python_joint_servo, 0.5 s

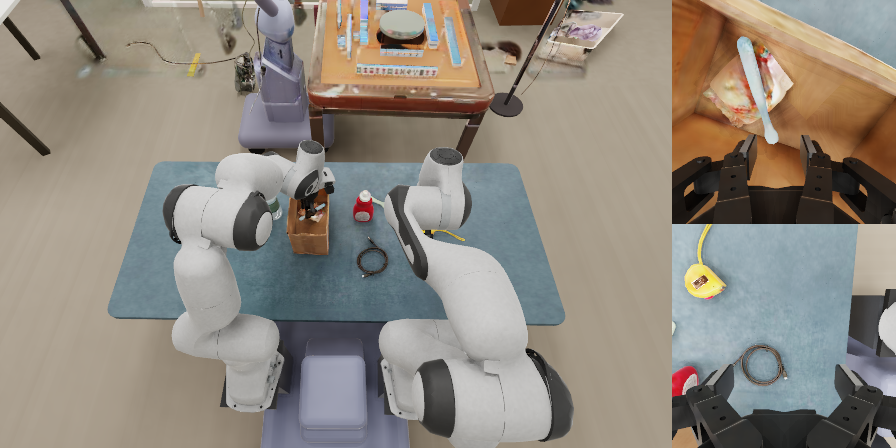R joints 0 -40 0 -154 -1 112 44, 321 -249 300, -5 -1 -100, -100 -2 5, 85. L joints -4 18 -12 -126 15 137 -7, 515 118 104, -6 13 -99, -91 -41 0, 38. Camera -185 -37 1224, 50 3 -87, 4 -100 -1
right.servo_j([0.009, -0.691, -0.004, -2.686, -0.009, 1.948, 0.772])
right.gripper.move(0.085)
left.servo_j([-0.075, 0.308, -0.207, -2.195, 0.258, 2.385, -0.116])
left.gripper.move(0.038)

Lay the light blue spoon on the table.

left.servo_j([-0.104, 0.411, -0.171, -2.148, 0.322, 2.404, -0.173])
